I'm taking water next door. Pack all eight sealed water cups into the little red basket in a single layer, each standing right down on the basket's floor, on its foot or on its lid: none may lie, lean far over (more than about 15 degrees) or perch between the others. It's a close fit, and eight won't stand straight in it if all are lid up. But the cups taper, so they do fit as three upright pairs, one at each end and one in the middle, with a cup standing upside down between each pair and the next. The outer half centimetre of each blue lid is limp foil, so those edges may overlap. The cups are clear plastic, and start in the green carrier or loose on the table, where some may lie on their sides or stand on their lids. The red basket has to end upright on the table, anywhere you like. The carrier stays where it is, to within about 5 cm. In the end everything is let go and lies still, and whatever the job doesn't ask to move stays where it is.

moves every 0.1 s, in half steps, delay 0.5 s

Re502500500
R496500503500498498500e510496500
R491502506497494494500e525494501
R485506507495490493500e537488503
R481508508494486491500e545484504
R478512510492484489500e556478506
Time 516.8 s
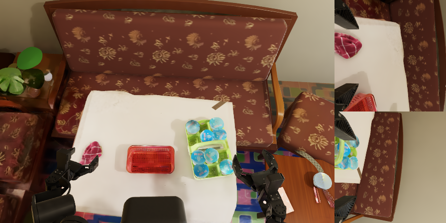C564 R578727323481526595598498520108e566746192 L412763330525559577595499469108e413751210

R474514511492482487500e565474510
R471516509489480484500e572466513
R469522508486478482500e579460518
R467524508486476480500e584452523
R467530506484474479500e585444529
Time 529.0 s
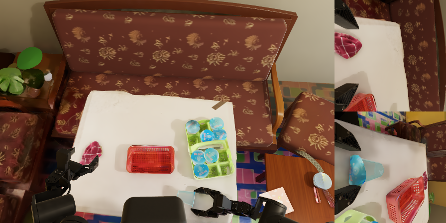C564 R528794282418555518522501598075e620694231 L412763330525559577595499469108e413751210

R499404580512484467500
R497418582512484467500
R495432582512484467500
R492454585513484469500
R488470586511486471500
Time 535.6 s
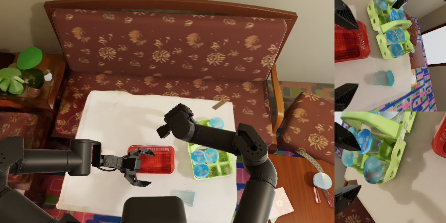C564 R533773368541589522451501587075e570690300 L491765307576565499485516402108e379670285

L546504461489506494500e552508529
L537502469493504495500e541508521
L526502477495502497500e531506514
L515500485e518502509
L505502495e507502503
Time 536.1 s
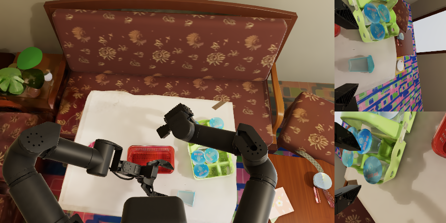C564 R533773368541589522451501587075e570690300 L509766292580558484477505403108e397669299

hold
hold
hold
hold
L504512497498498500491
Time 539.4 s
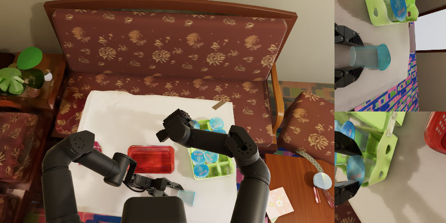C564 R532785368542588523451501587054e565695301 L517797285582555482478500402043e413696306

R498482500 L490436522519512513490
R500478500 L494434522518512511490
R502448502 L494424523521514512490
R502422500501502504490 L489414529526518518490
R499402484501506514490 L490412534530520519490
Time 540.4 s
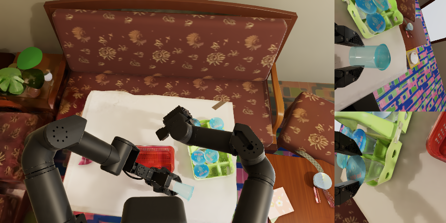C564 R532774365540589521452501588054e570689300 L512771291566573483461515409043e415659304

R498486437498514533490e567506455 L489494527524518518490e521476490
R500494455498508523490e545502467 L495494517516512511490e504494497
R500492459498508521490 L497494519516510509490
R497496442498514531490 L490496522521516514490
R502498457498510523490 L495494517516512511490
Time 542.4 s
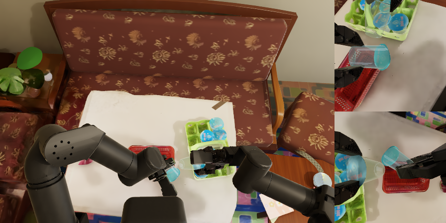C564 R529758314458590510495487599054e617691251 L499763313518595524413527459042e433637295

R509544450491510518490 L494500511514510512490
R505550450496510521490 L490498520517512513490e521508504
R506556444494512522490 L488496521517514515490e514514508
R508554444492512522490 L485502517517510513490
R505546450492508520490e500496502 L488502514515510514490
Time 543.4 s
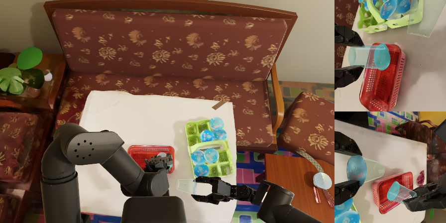C564 R528771291426566516517495598054e621678226 L494762322504587550402512486042e442642298

R501514486499502504490 L487518508510506508490
R500510488499502504490 L489514508509504506490e492540520
R499508492 L493512503505504505490
R499504496 L493514505503502504490
L496508509505502503490
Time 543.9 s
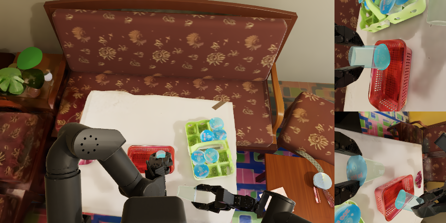C564 R528777285421559517521499598054e621679227 L492763324501582557400506494042e442648301

L495512507505502505490
L495510507505502503490
L496508503
hold
hold
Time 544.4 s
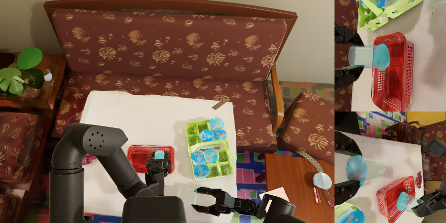C564 R528779282420558518522500598054e621681227 L491766326500578562400501499042e442655305

hold
hold
hold
hold
hold
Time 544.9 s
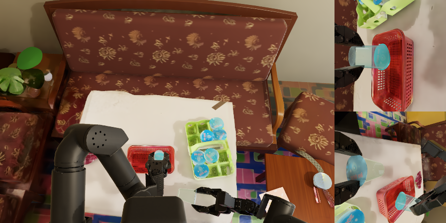C564 R528779282420558518522500598054e621681227 L490767327499577564400499500042e442659306

L496506503
L495514505500502502490
L494536503
L494554501e491558516
R498512500 L491562498
R496524501500500502490 L493560497
R496548499 L496546499
R498568498 L497536496
R499566496 L500528498e483536505
R500556498 L500528498e476538504
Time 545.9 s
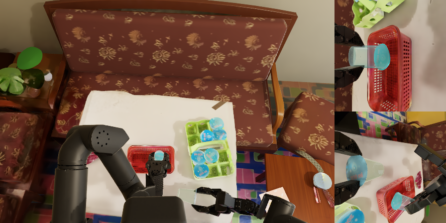C564 R528780283420558518522500598054e621682227 L490774328500576565400499501042e441666308

R500536498 L495524497
R500522498 L497516496
R502510498498500500523 L498508498498502500517e482512501
R504508497498500498523 L500502500498502500517e482510501
R502504498500500498517 L500500498498500498513
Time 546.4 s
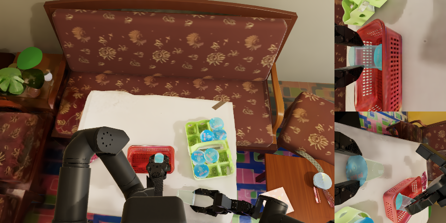C564 R528792283420557518522500598054e621691231 L490784328500576565400499501042e440677310

R502502498500500500507 L504500497500500498505
L501502496
R504506499 L499502496
R502504498
hold
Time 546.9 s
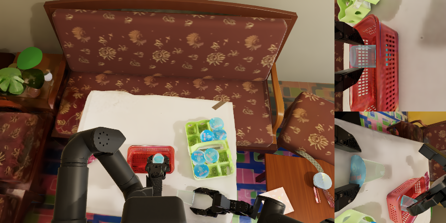C564 R527796283420557518522500598071e620695233 L489786328500577564400498501054e437682311

R500488500 L500490500
R500476500 L500478500
R501446506 L506456497495496495507
R504424511500502498500 L511444492490492492507e435488498
R509424529501504494500 L517456491488490488505e430508497
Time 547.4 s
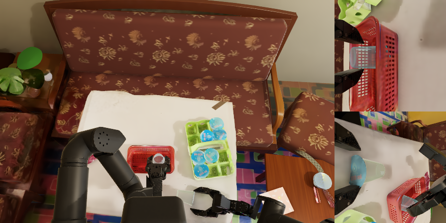C564 R528796283420557518522500598075e620694232 L489786328500577564400499501057e436682311

R512432543500504492500 L517480485485488485500
R514436550500504492500 L519488480483488485500
R516440554500504492500 L519492480483488485500
R517446558498504490500 L519494482485488483500
R518446562498504488500 L517498481483488485500e464532493
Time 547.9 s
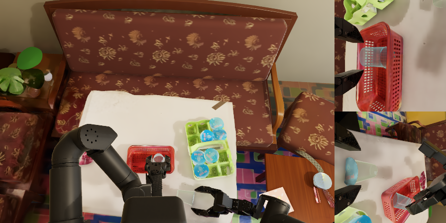C564 R528785283420558517523502597075e621686229 L489779326500580560400501498062e429679310

R510460545502502491500 L512498488488492490500
R512462544503504493500e499484506 L512498490490492490500
R517458550498506490500e500486510 L514498485486490488500
R519452557498504488500 L515498483483488485500
R508464541501502494500 L512496490490492490500
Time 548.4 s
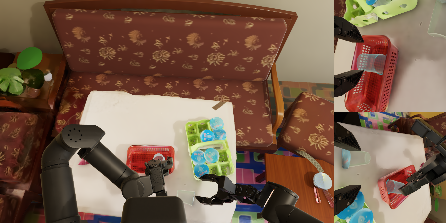C564 R532772294426565518528505596075e621677226 L493777321504588547402513486063e419684309

R509468549503504493500 L510498488490492490500
R519472559498506488500 L513498483485490486500
R520462576497506486500 L515498483483488485500
R510470553501504494500 L512496490490492492500
R510480555503504493500 L512496490490492492500
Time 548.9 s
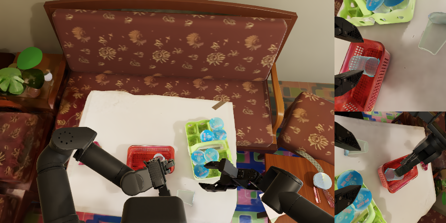C564 R536763305433571519532505595075e621675228 L495777318509592537405519475063e413689307

R520492561496508489500 L514498485485490486500
R519486578498508488500 L515498485483486485500
R508486555501504494500 L510498490490492490500
R510488553500504492500 L512496490492492489500
R520494563498506488500 L512498486486488488500
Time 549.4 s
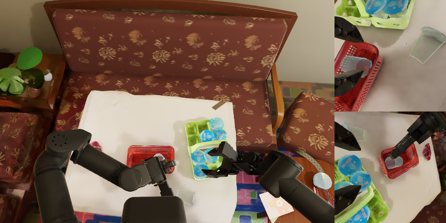C564 R541758317440578519537505593075e621681235 L498777314515595527409524465063e409694305

R517490578498508488500 L515498483483488485500
R510492551499506492500e479532549 L511496492490492490500
R507496550499504494500e476526547 L508498490490492492500
R518506562496506491500 L514498487486488488500
R519510570493508487500 L514498485483486485500
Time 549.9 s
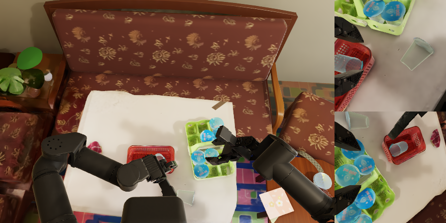C564 R546758331450585519542505590075e618692247 L500777310522596517415528455063e405700303

R508502545497504493500 L509496492490492490500
R508510543499504492500 L509498492490492492500
R519526556498506488500 L514496487486488488500
R518534562496506489500 L514498485483486487500
R512520541497504493500 L509498492490492492500
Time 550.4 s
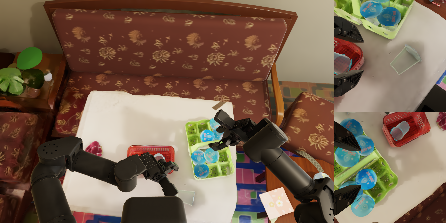C564 R551759345460590518548504588075e612699261 L503777306531595507423530444063e402706300

R512520541497504493500 L509498492490492490500
R516528554496506491500 L512498488485488486500
R517536560496508489500 L512500486483486487500
R516530552496506491500 L515498481479484484500e483526475
R512522543497504493500 L518498478476480480500
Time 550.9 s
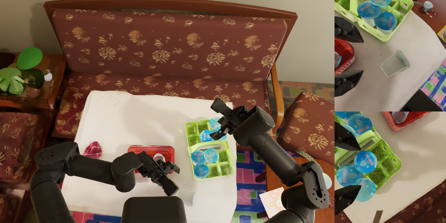C564 R555765358469594516552503585075e604700273 L506777302539592499431529434063e398711296

R507510525 L518498478476480478500
R500500510 L520498474474480479500
R501496504 L518500476472480481500
R501496504 L518500476474480480500
R501496504 L516510477474480479500
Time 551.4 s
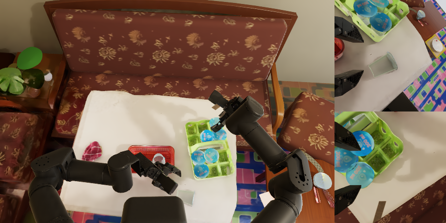C564 R559773369477596514557502582075e596701283 L509776297551586490442526423063e395718290

L518518474474480479500
L511530482479484486500
L508530486484490491500
L505526493488490492500
L505520495491492494500
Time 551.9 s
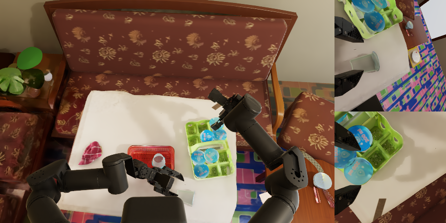C564 R560774371478597513558501582075e593701285 L515776290568571482460515409063e391727279

L503518495493494495500e497502494
L502510500495496497500e498498498
L500512498
L502510500498498498500
L503512495495496497500
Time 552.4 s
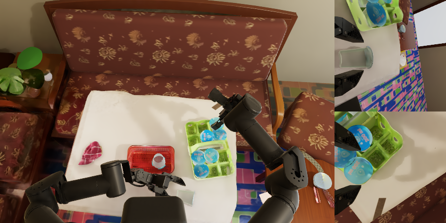C564 R560774372478597514557501582075e593701285 L518782286578559480472504404063e389733270

L503514495495496497500
L502510498
L500504500
hold
hold
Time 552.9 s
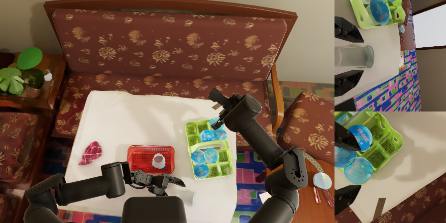C564 R560774372478597514557501582075e593701285 L518784285580556480475501403063e388733269

hold
L496504503
L491508506
L487528508
L487546507
L492552501
L498546498
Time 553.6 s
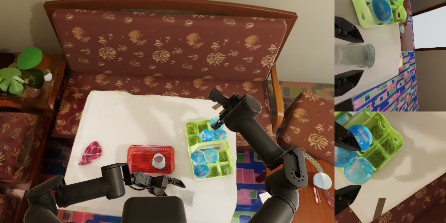C564 R560774372478597514557501582075e593701285 L518786285581555480476500403063e388734267

L500530498
L499518496
L502506498498500498491
L502502498498500498491
L500500500500500500482
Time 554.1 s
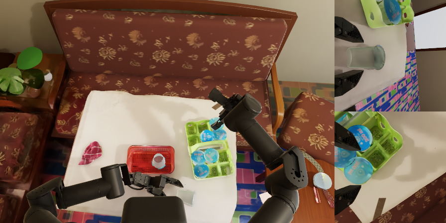C564 R560774372478597514557501582075e593701285 L516794286581555481476501403063e388735266

L500498500500500500482
L500500502500500500482
L498502502500500500482
L500500502500500500482
L500500502500500500482
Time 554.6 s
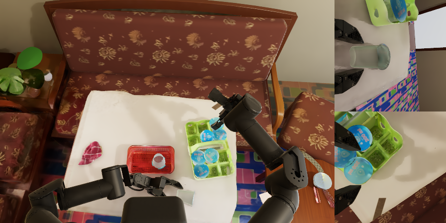C564 R560774372478597514557501582075e593701285 L516797286582554480476500403055e389736265

L500500502500500500491
L500500502500500500491
L498488502500500502491
L498476502
L495448507507504503490
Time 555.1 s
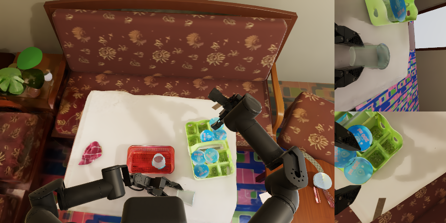C564 R560774372478597514557501582075e593701285 L516797286582554480476500403042e389736265

L492424512511506506490
L484406521520512510490e483448548
L477400527527518513490e485438560
L473402531530522517490
L475404527528520519490
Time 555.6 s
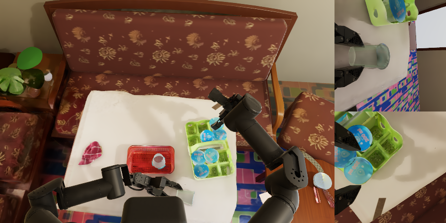C564 R560774372478597514557501582075e593701285 L516795286580556479476499403042e388735267

L475414531530520519490
L477422531532522516490
L473452531530520519490
L473476528528520519490
L472492526528520519490
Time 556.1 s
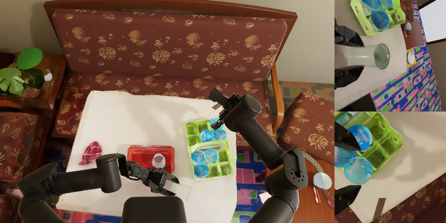C564 R560774372478597514557501582075e593701285 L509774291569570481463511408042e386723277

L472496526528520519490e506442529
L472498524526520521490e507442527
L470496526528520521490
L470498524528522521490
L470500522526522521490
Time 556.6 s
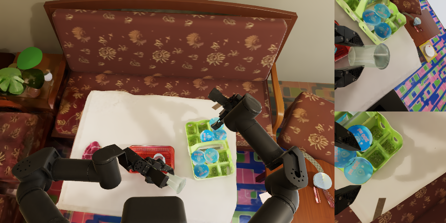C564 R560774372478597514557501582075e593701285 L502762299553585490445525420042e387709288

L470498524526520521490
L470498524526520521490
L470498524526520521490
L470500524526520520490
L470500524526520521490
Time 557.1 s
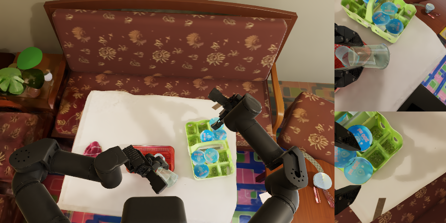C564 R560774372478597514557501582075e593701285 L494762306535594505427530438042e389697294

L468500524524520522490
L468500524526520521490
L466500527526520521490
L468502522524520522490
L468500524526518521490
